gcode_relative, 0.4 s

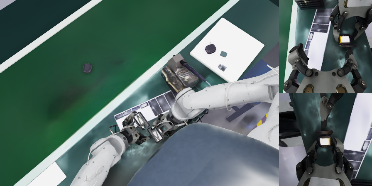R 259 -169 14, 7 50 -86, 99 -14 0, 48. L 327 -134 36, 3 -82 -57, -99 7 -15, 121. Camera 189 18 1017, 25 -23 -94, -68 -73 0

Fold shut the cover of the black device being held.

T1 G91 G1 X0.0 Y0.0 Z0.0 A0.0 B0.0 C0.0 S41.7
T2 G91 G1 X-2.7 Y-24.6 Z1.3 A0.0 B0.0 C0.0 S120.4
